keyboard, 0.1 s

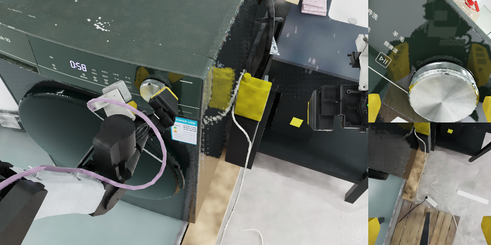R 268 494 344, 3 88 48, 100 0 -5, 94. L -76 637 486, 24 13 96, 77 -63 -11, 94. Camera 1417, 0 83 56, 100 0 0

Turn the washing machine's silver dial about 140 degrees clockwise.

L> d1 w2 x5
